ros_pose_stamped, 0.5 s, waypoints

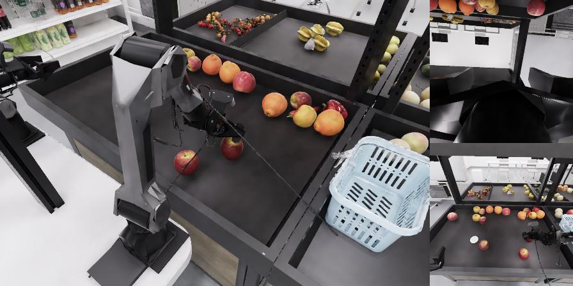R 385 -235 121, 68 9 -73, -15 99 -2, 86. L 183 312 272, 99 8 -13, -9 99 -8, 86. Camera -153 -583 700, 57 42 -70, 58 -81 0
right_pose: {position: {x: 0.3854, y: -0.2354, z: 0.1214}, orientation: {x: -0.076, y: 0.927, z: 0.018, w: 0.366}}
right_gripper: {position: 0.0855}
left_pose: {position: {x: 0.1828, y: 0.3118, z: 0.2718}, orientation: {x: -0.057, y: 0.750, z: 0.000, w: 0.659}}
left_gripper: {position: 0.0858}

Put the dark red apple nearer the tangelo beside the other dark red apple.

right_pose: {position: {x: 0.3827, y: -0.2467, z: 0.1014}, orientation: {x: -0.064, y: 0.931, z: 0.012, w: 0.358}}
right_gripper: {position: 0.0857}
